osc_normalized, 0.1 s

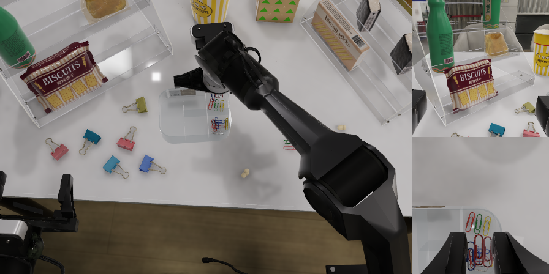R 408 -2 93, 28 2 -96, 12 -99 2, 19. L 180 289 178, 100 -1 -3, -1 -100 -6, 90. Camera 7 6 850, 36 1 -93, 4 -100 0

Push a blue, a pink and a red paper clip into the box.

[-0.001, -0.002, -0.014, -0.002, 0.005, 0.000, 0.63, 0.000, 0.000, 0.000, 0.000, 0.000, 0.000, -1.00]
